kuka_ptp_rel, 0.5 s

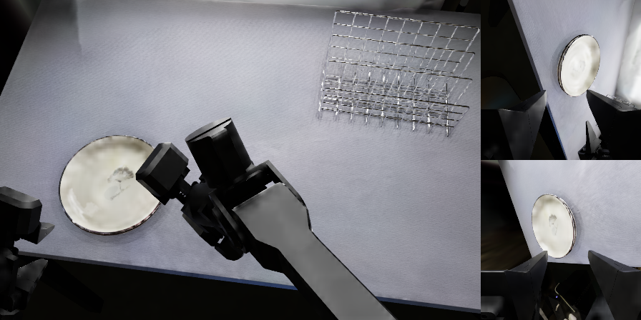R joints 35 121 96 -26 -19 70, 415 112 119, 30 61 -74, -35 -65 -68, 53. L joints 17 79 51 -30 24 -62, 340 284 124, 58 -24 -78, 75 -22 63, 51. Camera 152 -2 772, 46 3 -89, 5 -100 -1

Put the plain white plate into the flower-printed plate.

END
